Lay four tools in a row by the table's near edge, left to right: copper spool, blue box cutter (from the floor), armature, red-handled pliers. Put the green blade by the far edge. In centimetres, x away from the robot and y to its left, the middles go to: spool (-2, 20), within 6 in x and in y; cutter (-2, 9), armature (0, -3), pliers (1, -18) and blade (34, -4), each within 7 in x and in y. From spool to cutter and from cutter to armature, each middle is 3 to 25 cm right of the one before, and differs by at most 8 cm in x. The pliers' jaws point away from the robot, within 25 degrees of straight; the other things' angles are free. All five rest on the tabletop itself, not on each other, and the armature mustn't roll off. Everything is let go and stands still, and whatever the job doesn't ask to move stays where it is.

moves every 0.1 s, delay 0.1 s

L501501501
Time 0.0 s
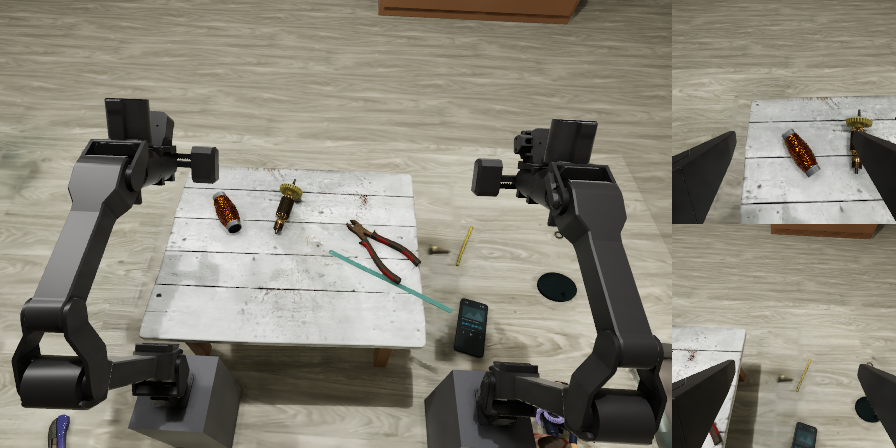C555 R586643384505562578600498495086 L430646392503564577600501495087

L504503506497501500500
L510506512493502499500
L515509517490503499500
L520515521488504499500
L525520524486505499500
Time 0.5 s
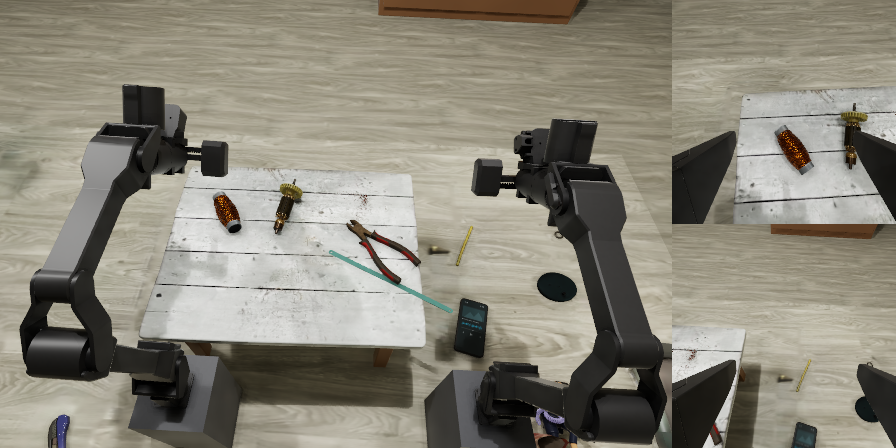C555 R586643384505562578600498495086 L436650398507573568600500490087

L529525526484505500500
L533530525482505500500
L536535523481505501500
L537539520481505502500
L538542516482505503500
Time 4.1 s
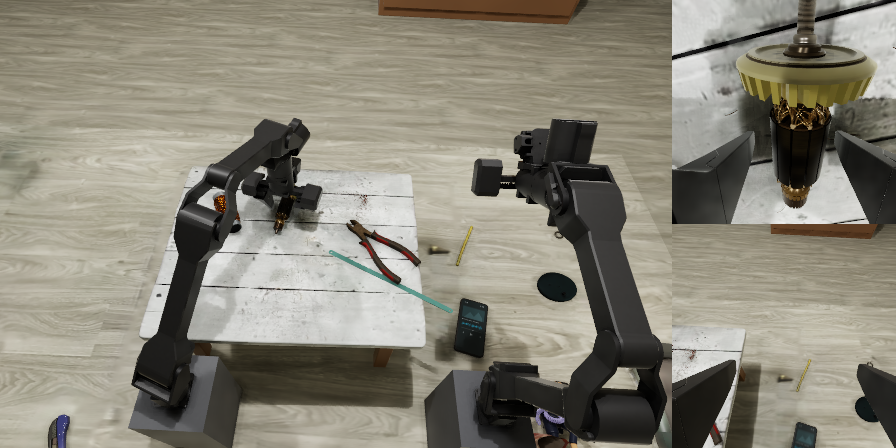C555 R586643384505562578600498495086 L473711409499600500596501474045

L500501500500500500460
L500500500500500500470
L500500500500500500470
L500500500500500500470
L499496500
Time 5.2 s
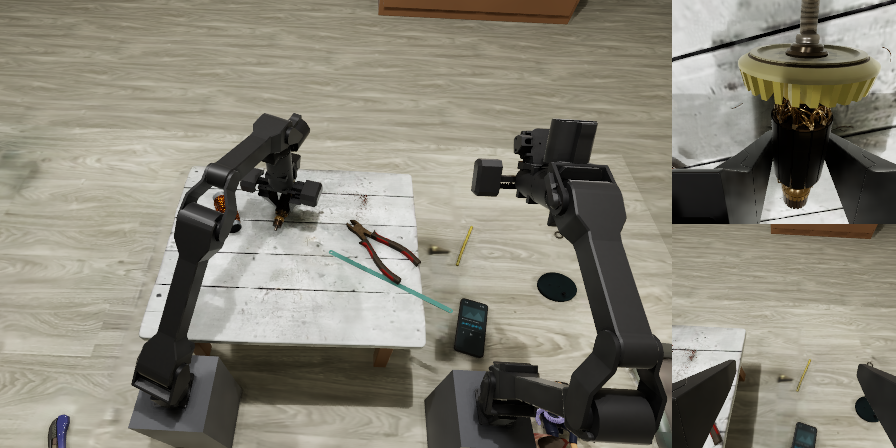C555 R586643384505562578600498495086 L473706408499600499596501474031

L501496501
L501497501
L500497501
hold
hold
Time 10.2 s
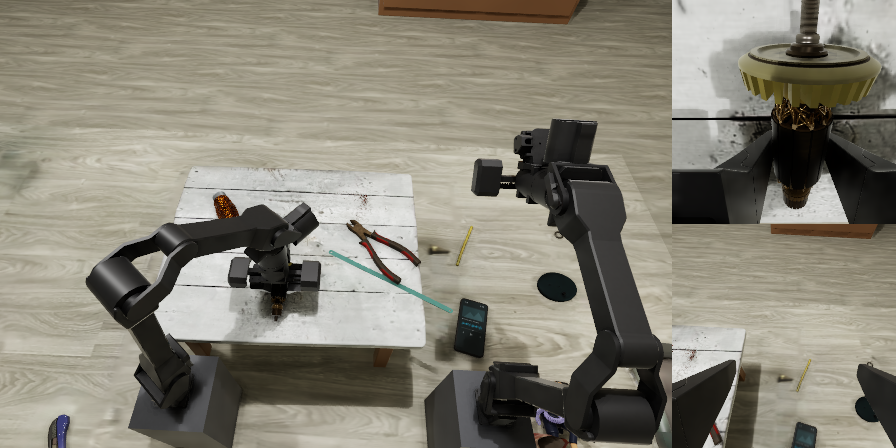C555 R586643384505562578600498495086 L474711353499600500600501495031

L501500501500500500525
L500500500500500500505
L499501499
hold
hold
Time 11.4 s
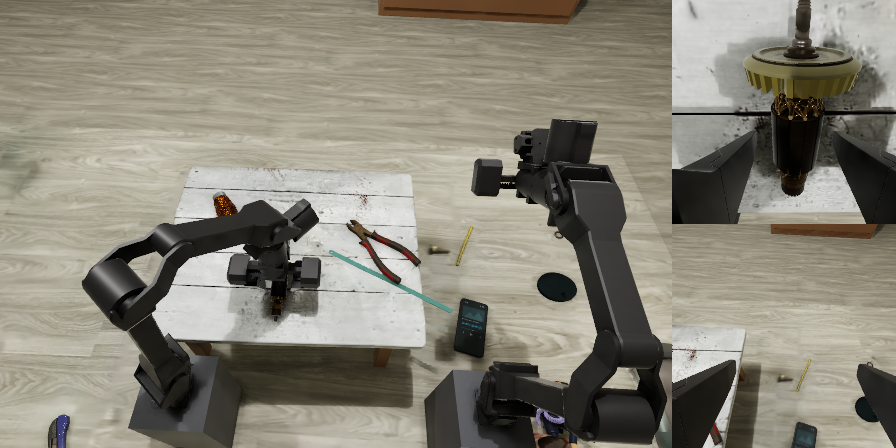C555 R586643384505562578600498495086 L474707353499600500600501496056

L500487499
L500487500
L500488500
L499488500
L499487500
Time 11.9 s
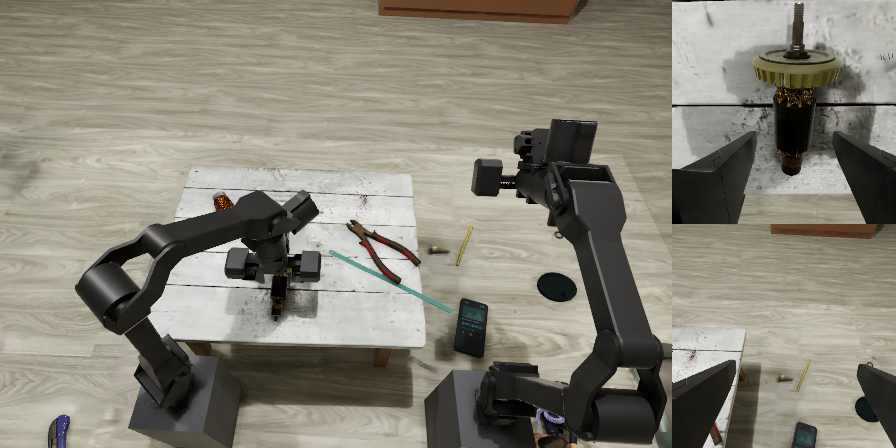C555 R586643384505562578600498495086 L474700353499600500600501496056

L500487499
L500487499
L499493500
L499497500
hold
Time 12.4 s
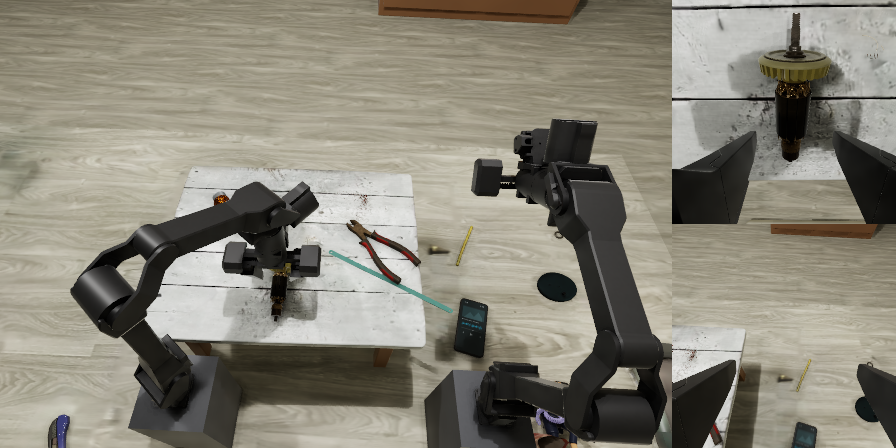C555 R586643384505562578600498495086 L474696353499600500600501496056

hold
L499499505
L496498517500496500500
L493495535500491500500
L486495550500487500500
L476495561500485500500
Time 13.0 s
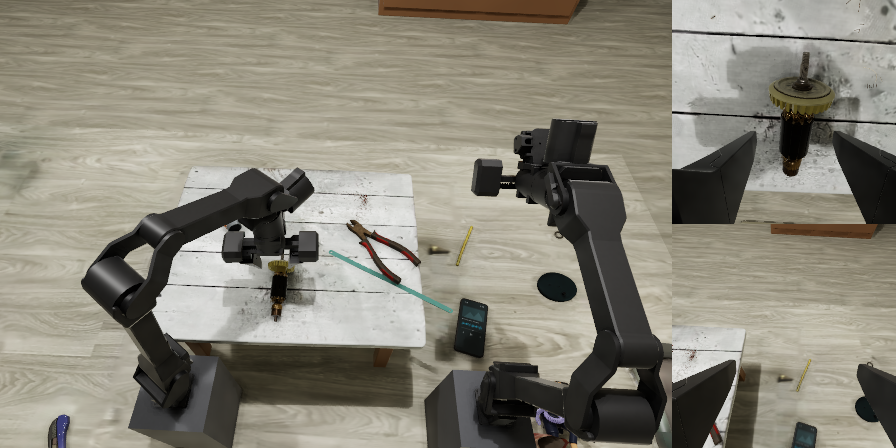C555 R586643384505562578600498495086 L471694365499600500600501507056

L466497567500483500500
L456499568500482500500
L449502564500482500500
L446504555500484500500
L448506543500486500500
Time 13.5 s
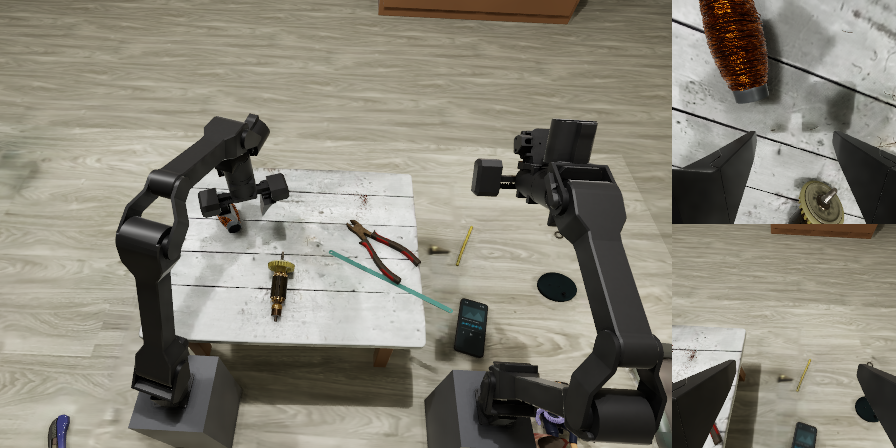C555 R586643384505562578600498495086 L450695398499600499593501537056

L457505531501489500500
L473504518501494500500
L490501507
L499501501
hold
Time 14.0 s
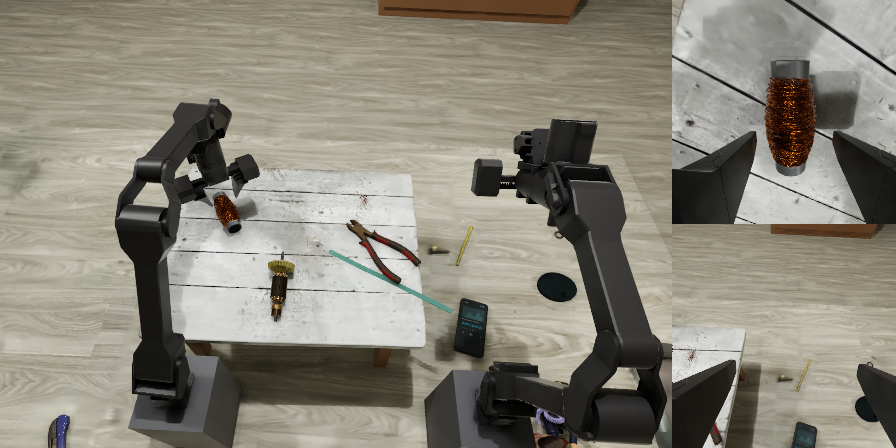C555 R586643384505562578600498495086 L439697406499600500589501546056

hold
hold
hold
L500505500500499500520
L500510498499499500520
L500512498499500500509
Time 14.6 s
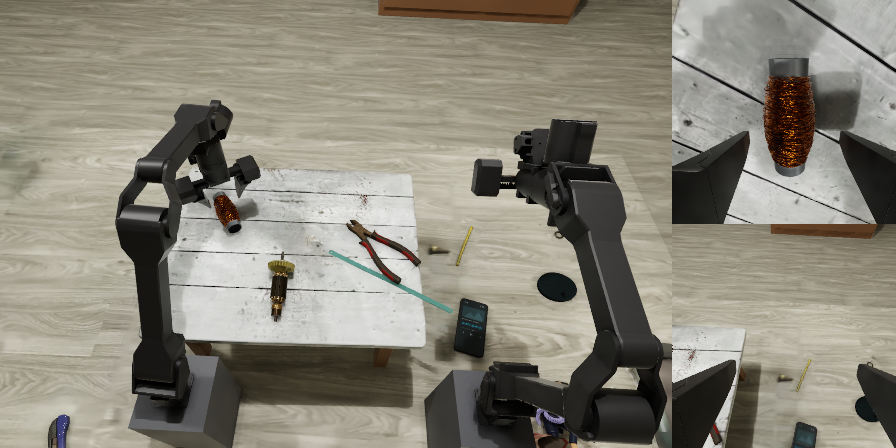C555 R586643384505562578600498495086 L439699406499600499589501546079

L500513498
L500513499
L500512499
L500507499
L500507498
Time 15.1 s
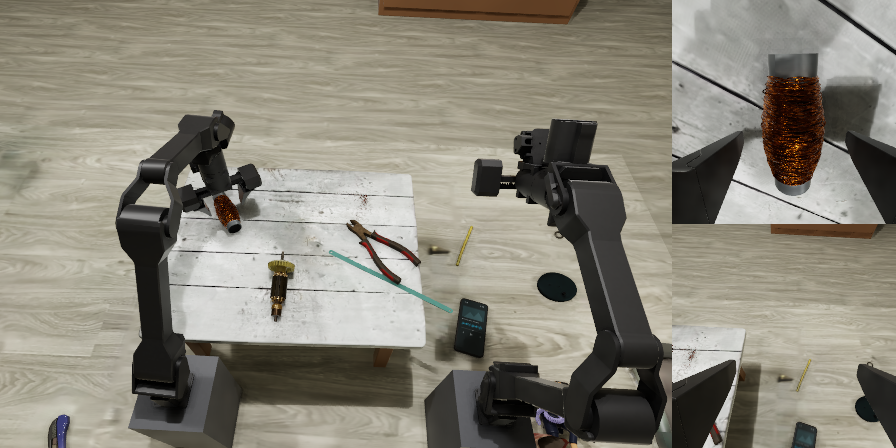C555 R586643384505562578600498495086 L438705405499600499589501546075

L500509498
L501508499
L501507500
L500507500
L500505500
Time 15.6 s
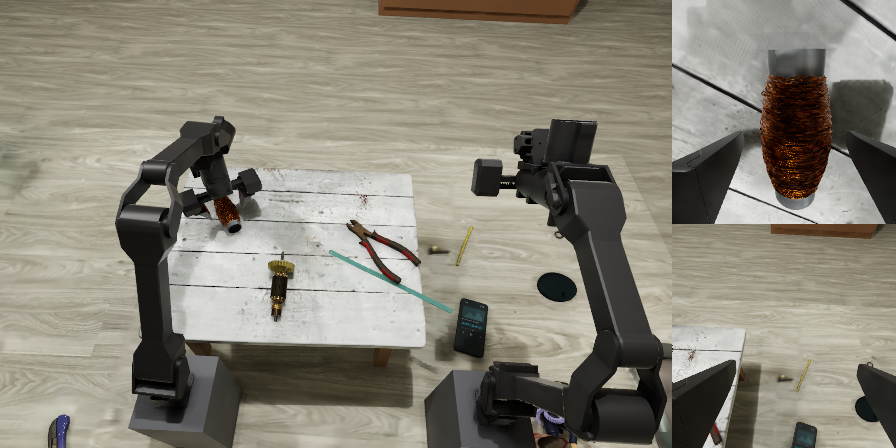C555 R586643384505562578600498495086 L438709405499600499589501546075

L500504500
L500503500
L500503500500499500460
L501501500500499500460
L500500500501500500460
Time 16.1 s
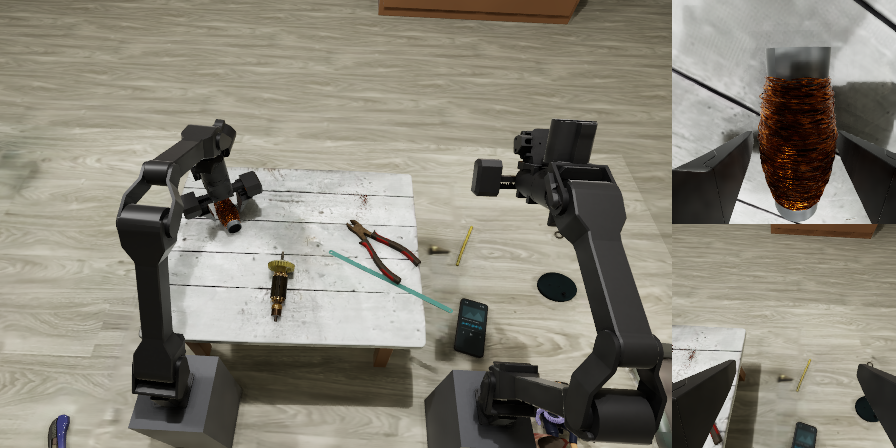C555 R586643384505562578600498495086 L438710405499600499589501546044

L501500500500500500460
L500500500500500500460
L500500500500500500460
L500500499500500500460
L500496500
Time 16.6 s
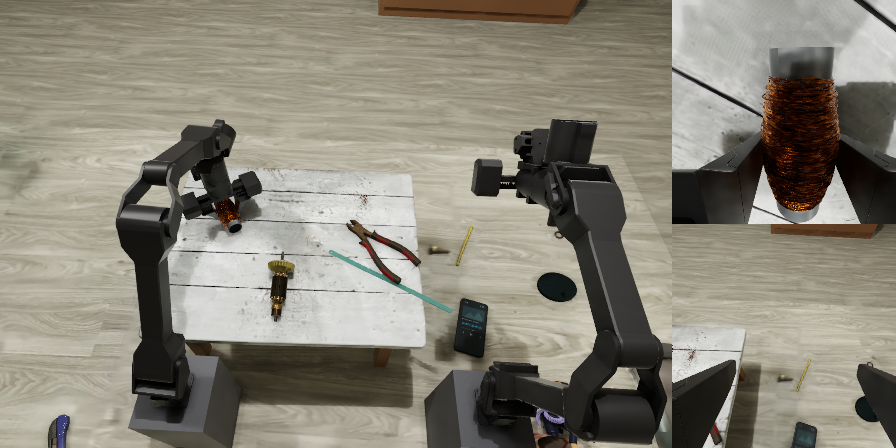C555 R586643384505562578600498495086 L438710404499600499589501547042

L500492500
L500489500
L501488500
L500488501
L500488501
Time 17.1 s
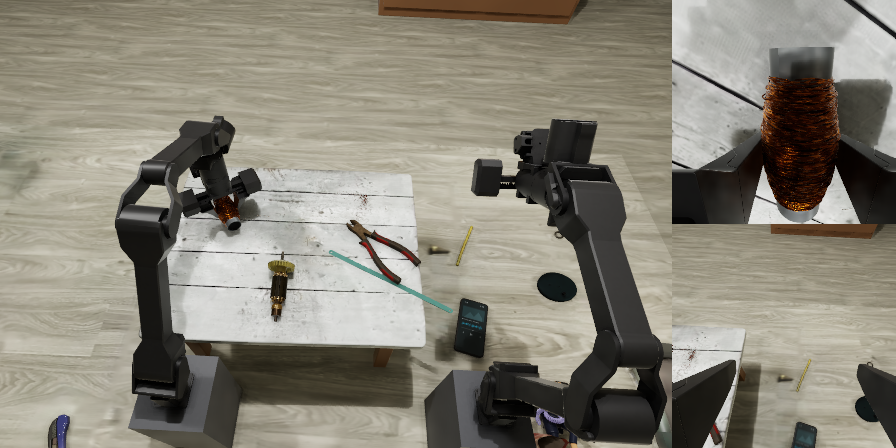C555 R586643384505562578600498495086 L438706404499600499589501546042

L500492500
L500496501
hold
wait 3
L498499498500501500490
L493497491500503500490
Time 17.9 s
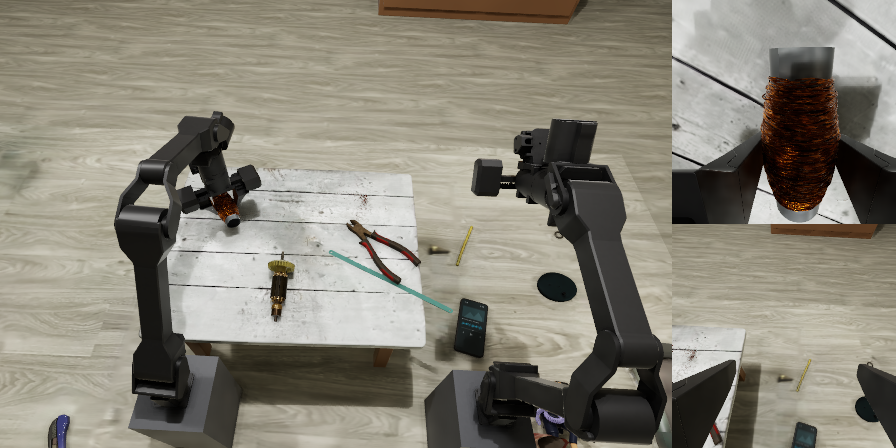C555 R586643384505562578600498495086 L438704404499600499589501546042

L487495483500507500490
L480494474500510500490
L477494466500512501490
L476495458500514501490
L475497453500516501490
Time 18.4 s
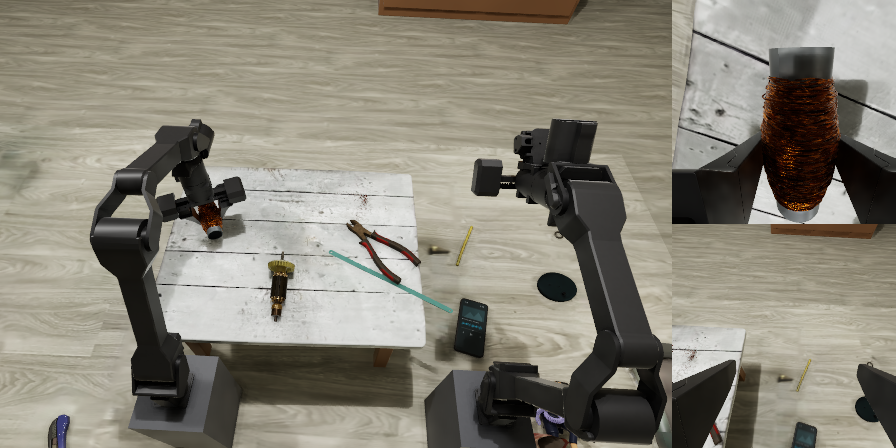C555 R586643384505562578600498495086 L429701390500600499595501531042

L477501449500517501490
L480505447500517501490
L484509446500516501490
L487511449500515501490
L490512454500514501490
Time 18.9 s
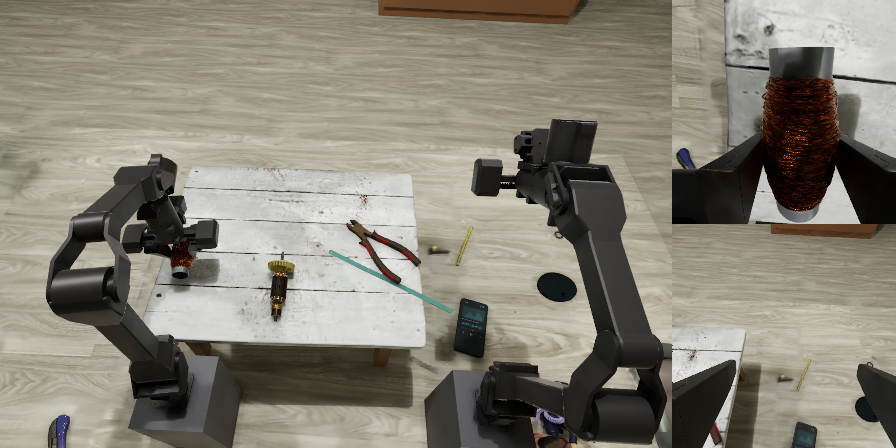C555 R586643384505562578600498495086 L419703365500600499600500503042

L494511463500512501490
L497510472500509500490
L498506483500505500490
L499503493
hold
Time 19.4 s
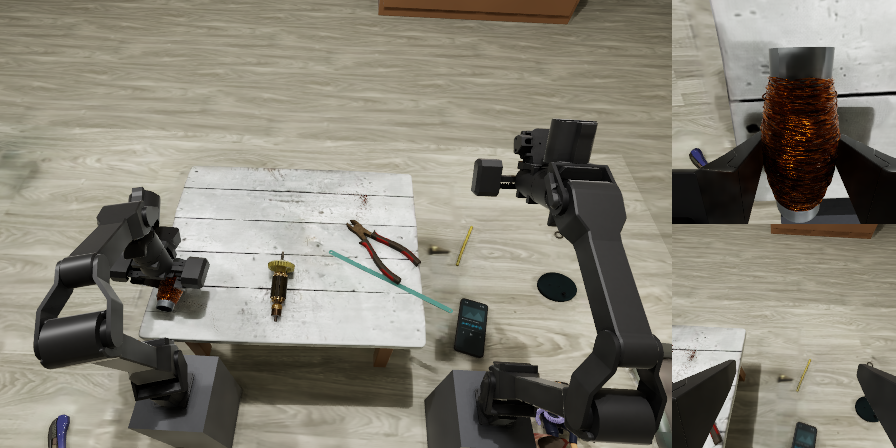C555 R586643384505562578600498495086 L417706352500600499599500490042

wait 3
L500501500
L500503501
L500505501
L500506500
L500504499
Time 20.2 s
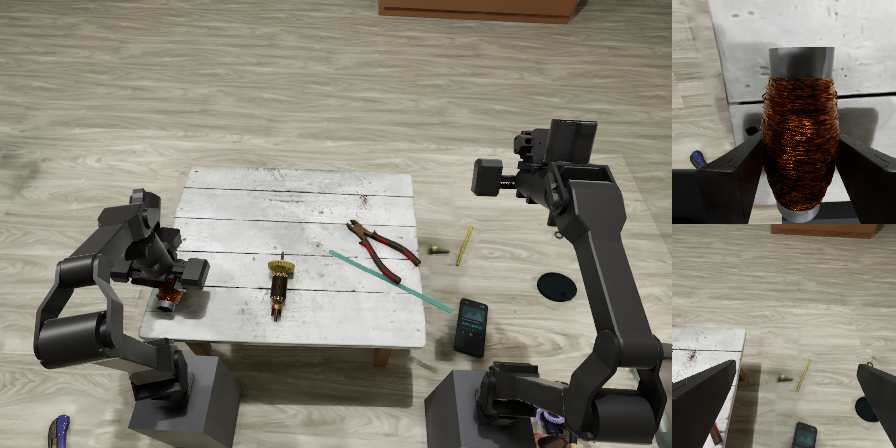C555 R586643384505562578600498495086 L417707353500600500599500490042

L500504500
L501505500
L500505500500501500490
L500505500
L500504500
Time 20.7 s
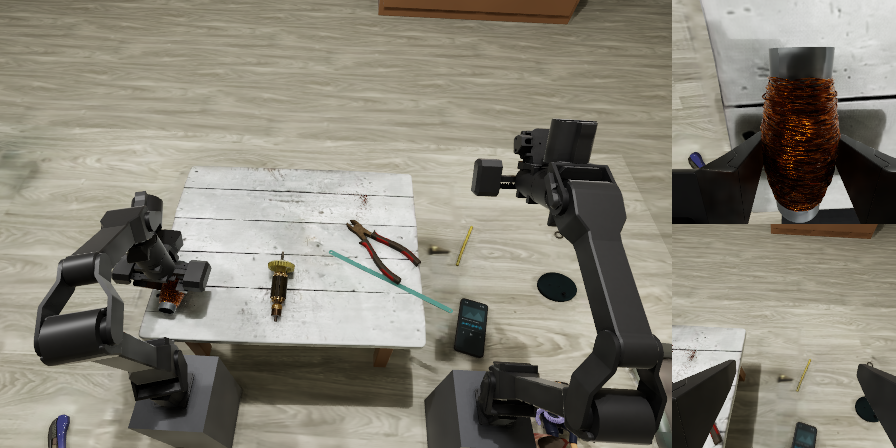C555 R586643384505562578600498495086 L417709353500600500599500489042

L500502500
hold
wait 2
L500501500500500500531
L500500500500500500531
L500500500500500500529
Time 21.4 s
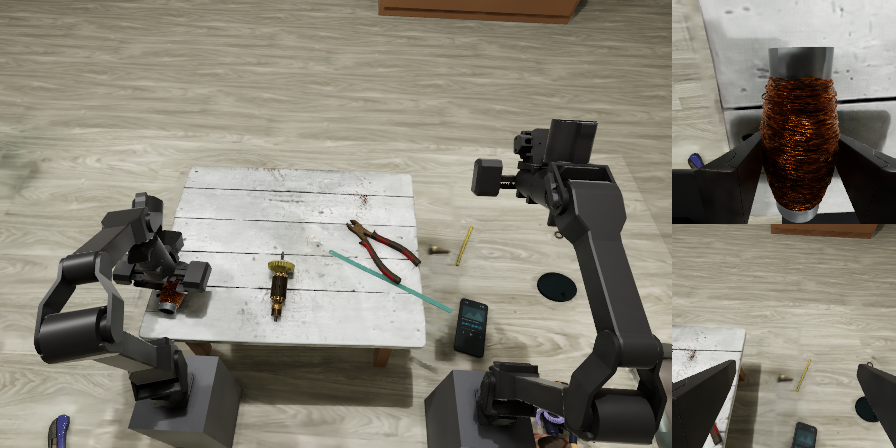C555 R586643384505562578600498495086 L417710353500600500599500489063

L500500499500500500509
hold
hold
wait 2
L500495500
L500490500
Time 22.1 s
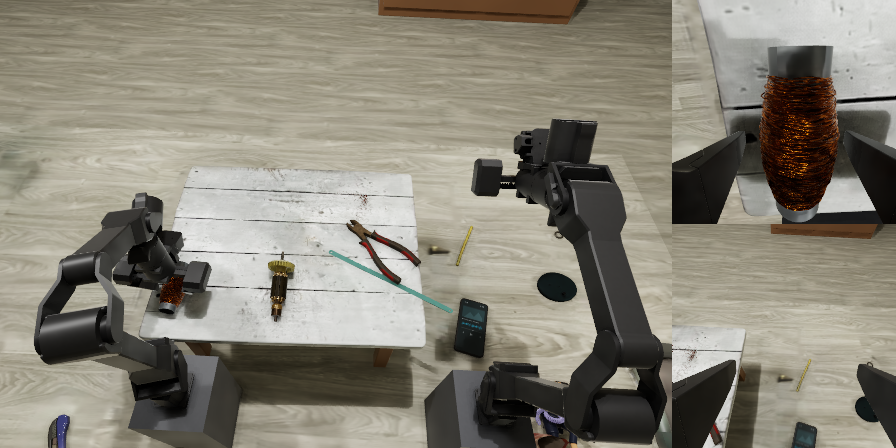C555 R586643384505562578600498495086 L417709353500600500599500489073

L500487500
L500487500
L500486501
L500487500
L500487500
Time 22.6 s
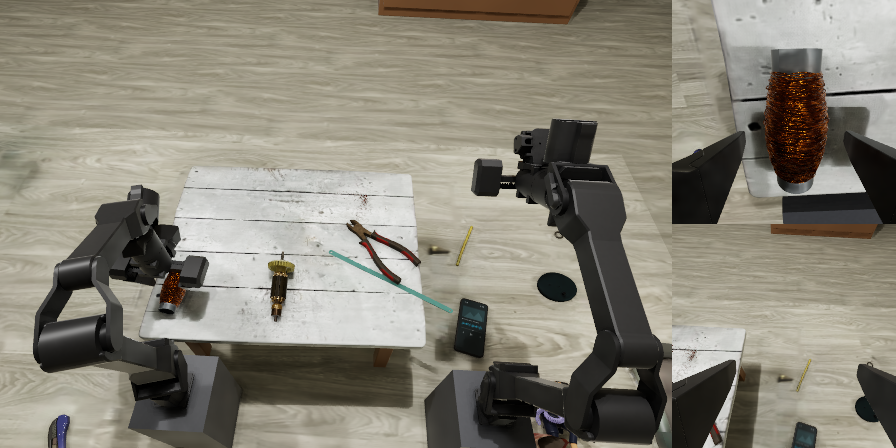C555 R586643384505562578600498495086 L417703353500600500599500489073

L500487500
L500487500
L500487500
L500487500
L500487500
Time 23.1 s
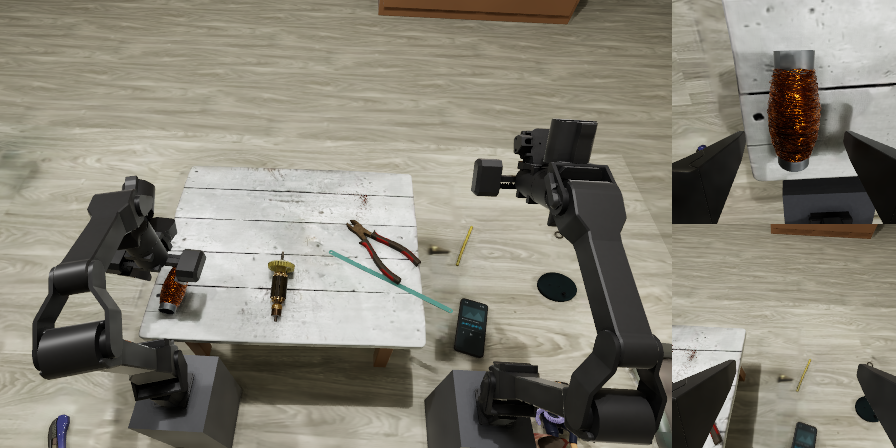C555 R586643384505562578600498495086 L417697353500600500599500489073

L500486500
L500486501
L500492501
L500498500
hold
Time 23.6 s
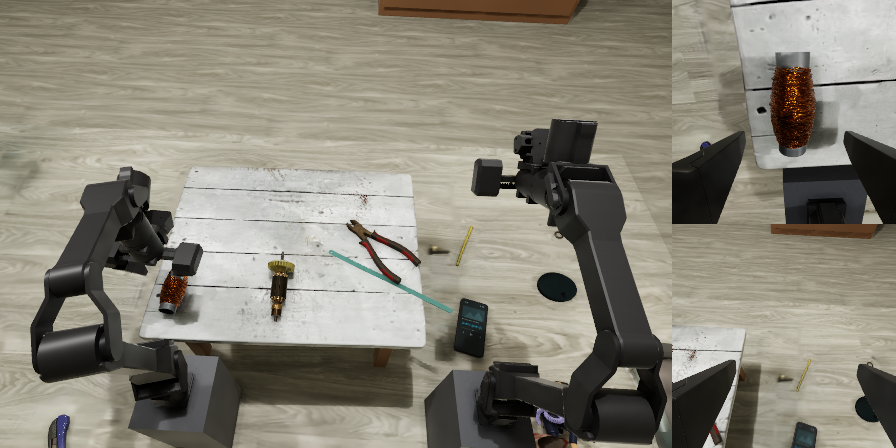C555 R586643384505562578600498495086 L417692353500600500599500489073

hold
L498500501
L492503505
L483507509500498500500
L474512513500496500500
L464517514500495501500
L455522513500495501500
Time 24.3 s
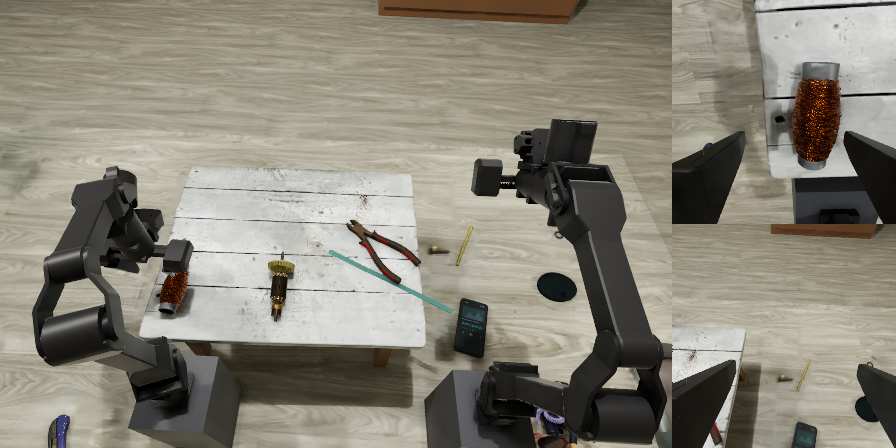C555 R586643384505562578600498495086 L407697357500600500600500494073

L446527509500494501500
L438531504500493500500
L431537495500492500500
L427542485500492501500
L425547473500492501500
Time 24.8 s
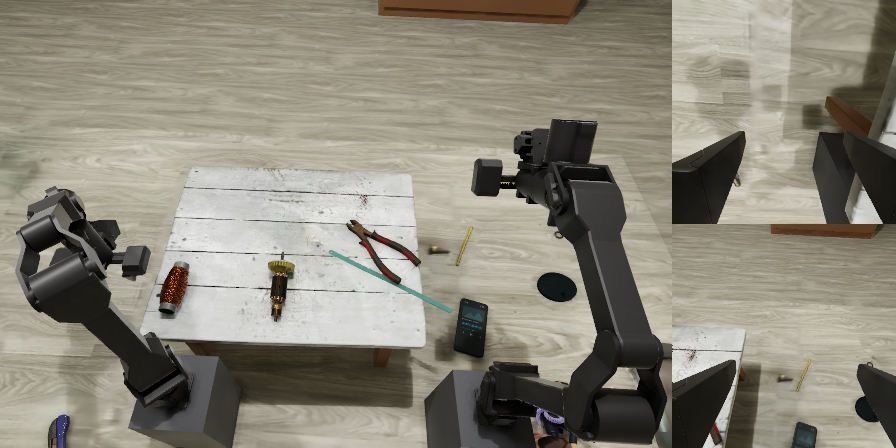C555 R586643384505562578600498495086 L377714357500600500600500506073

L427550461499492501500
L432553449499491500500
L440556439499491500500
L449557432500492501500
L460557427500492501500
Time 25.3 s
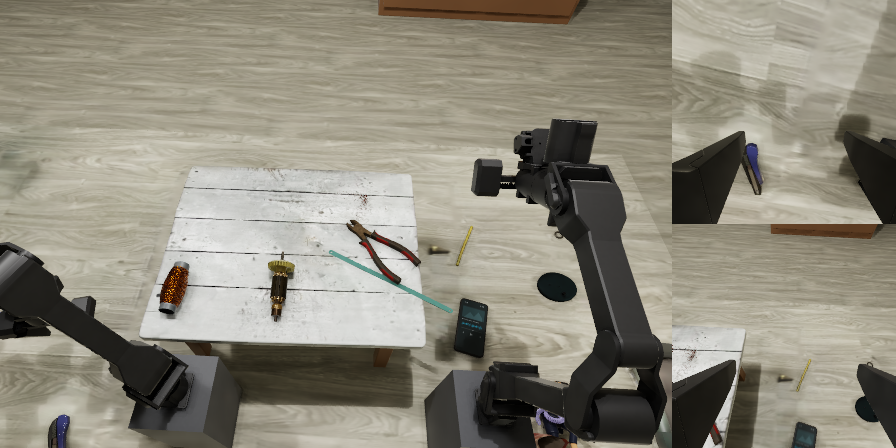C555 R586643384505562578600498495086 L345741332501600500598500521073

L472555426499492501500
L483552427499493500500
L492548433500494500500
L499544440500494500500
L504538448499495501500
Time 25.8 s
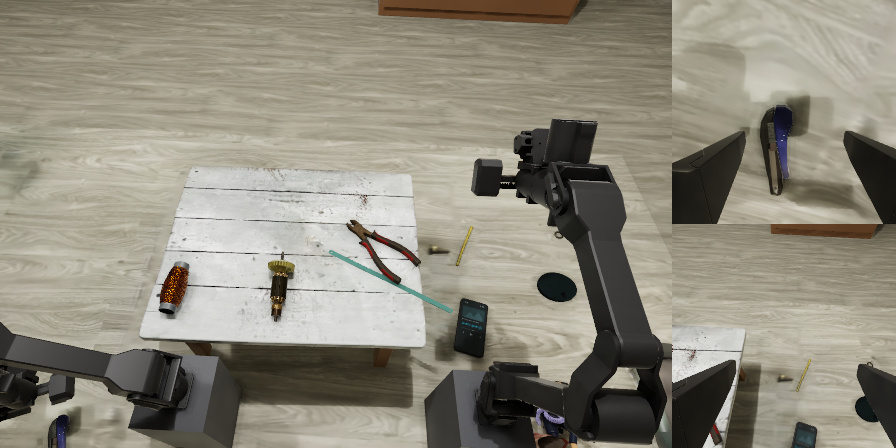C555 R586643384505562578600498495086 L338767298501600500594499533073

L507530459499496500500
L506522471500497500500
L503512483
L501505494
hold
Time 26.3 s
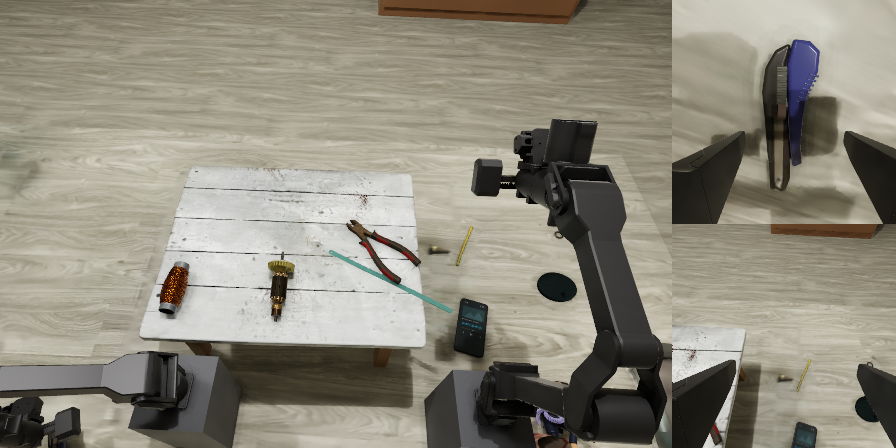C555 R586643384505562578600498495086 L341776286500600500593500537073

hold
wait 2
L498504498500500500487
L497508496499501500487
L497511496
L498511496500502500500
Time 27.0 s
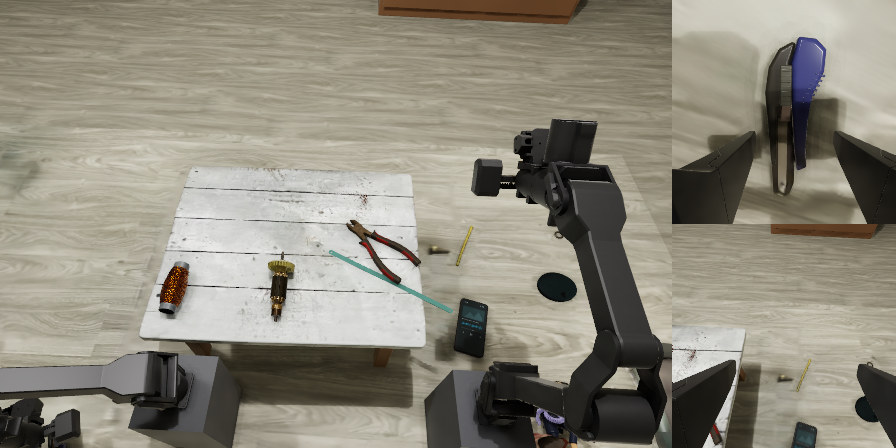C555 R586643384505562578600498495086 L340779286500600500593500536061

L498511497
L499510498
L500507500
L501506500
L499507500
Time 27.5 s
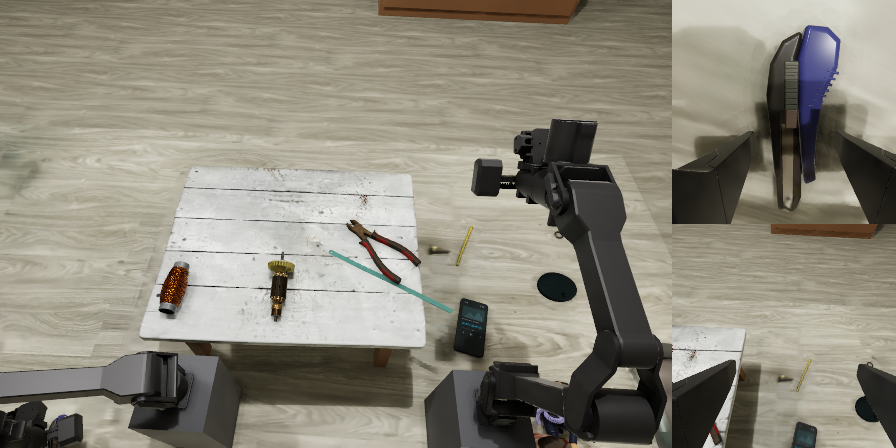C555 R586643384505562578600498495086 L339783285500600500594500535059

L500506500
L500504500
L500503500
L499502500500500500460
L500501500500499500460
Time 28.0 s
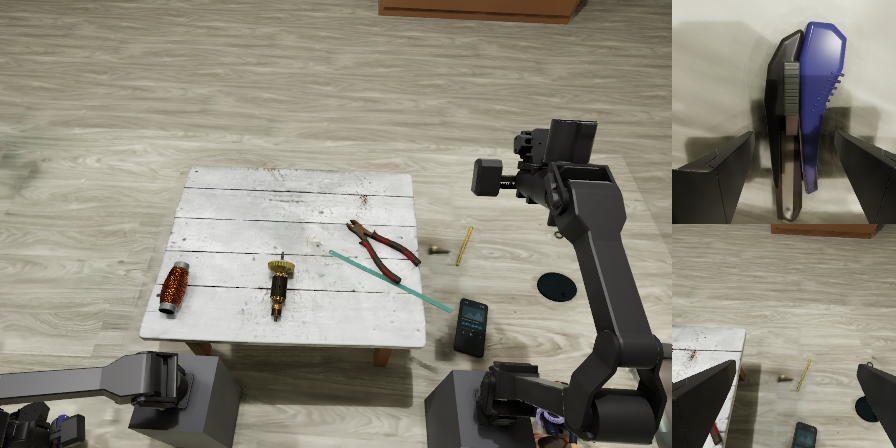C555 R586643384505562578600498495086 L339785285500600500594500535045

L500500500500500500460
L501500500500500500469
L500500500500500500470
L501500501500500500470
L500496500
L501492500
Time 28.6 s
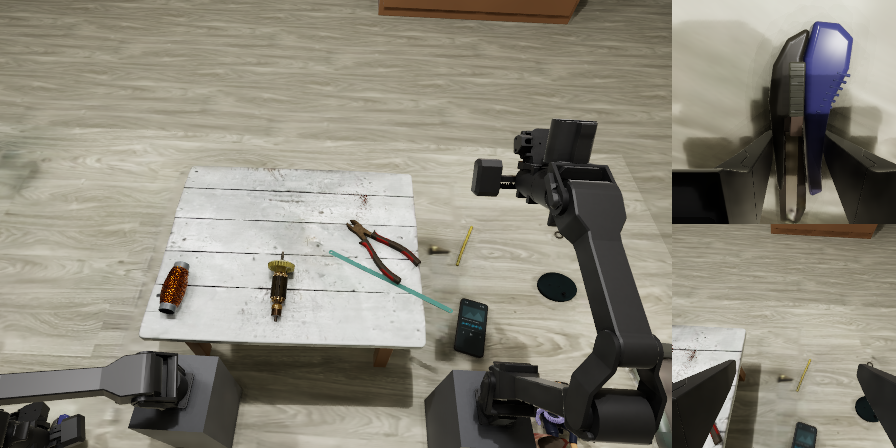C555 R586643384505562578600498495086 L340785285500600500594500535031

L500490500
L500489500
L500490500
L499490499
L500494500
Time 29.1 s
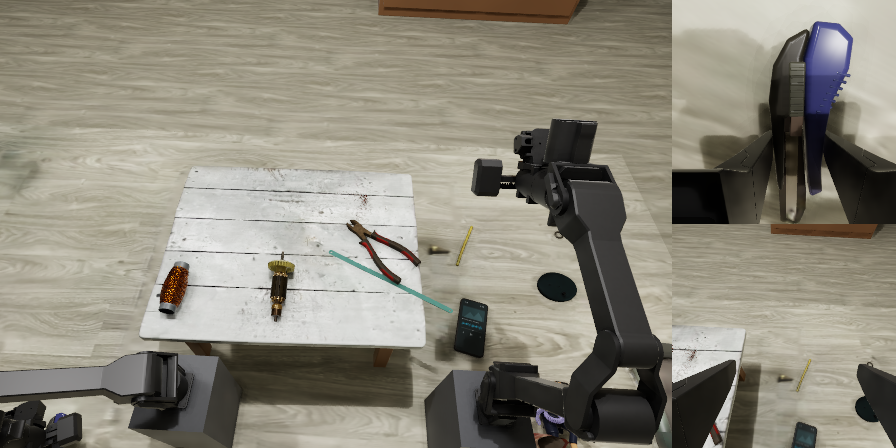C555 R586643384505562578600498495086 L339780285500600500594500535031

L500498500
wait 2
L498497503
L496492511
L494484522500501500490
L491476535500502500490
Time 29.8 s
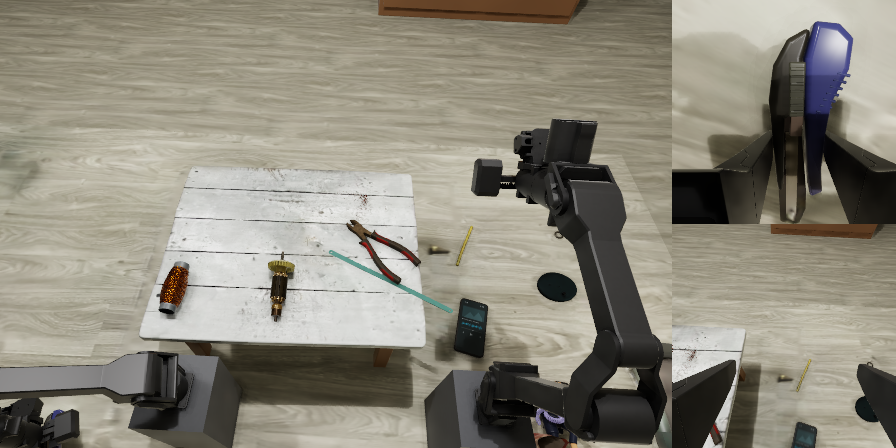C555 R586643384505562578600498495086 L338777289500600500594500535031

L491468546500503500490
L494461557501504499490
L501456566501504499490
L508451573501504500490
L518448577501504500490
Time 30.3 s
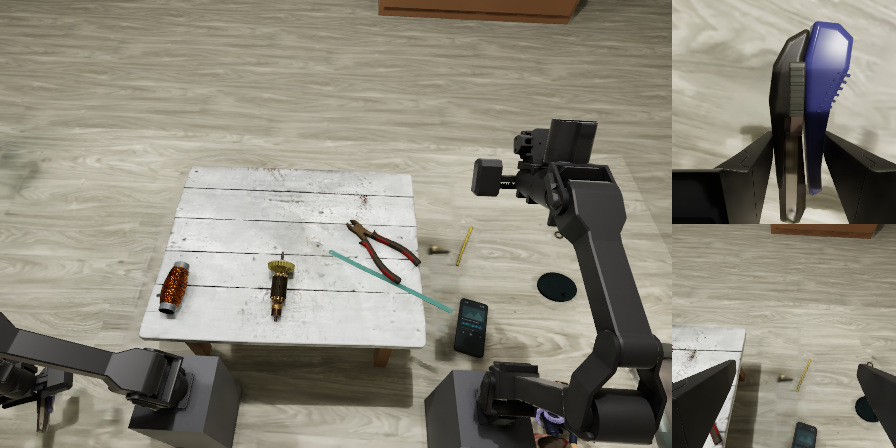C555 R586643384505562578600498495086 L337757317500600500596500528031

L529445578501505500490
L542443578500506499490
L554443573500506499490
L563443565501506499490
L571446553501505499490
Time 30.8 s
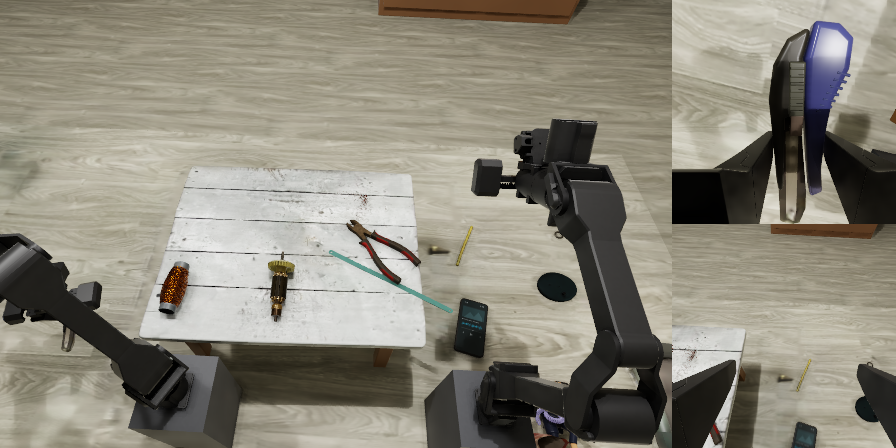C555 R586643384505562578600498495086 L358728353500600499598500519031

L576448542500505499490
L579452530500505499490
L579456517500505500490
L573461506500505500490
L567465497500505499490
